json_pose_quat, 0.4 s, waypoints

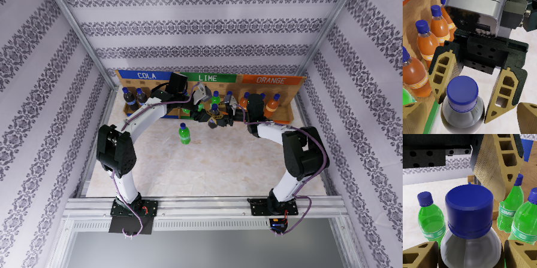R 383 -56 185, 25 96 -15, 97 -25 -1, 54. L 375 -33 227, 7 -88 -46, -99 -10 5, 75. Camera -104 1 848, 49 1 -87, 0 -100 -1
{"right": {"position": [0.383, -0.056, 0.185], "rotation": [0.404, -0.602, -0.460, -0.513], "gripper": 0.054}, "left": {"position": [0.375, -0.033, 0.227], "rotation": [0.364, 0.644, -0.563, 0.369], "gripper": 0.075}}

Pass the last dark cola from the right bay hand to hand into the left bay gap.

{"right": {"position": [0.383, -0.056, 0.184], "rotation": [0.404, -0.604, -0.458, -0.511], "gripper": 0.013}, "left": {"position": [0.384, -0.054, 0.228], "rotation": [0.360, 0.636, -0.562, 0.387], "gripper": 0.048}}
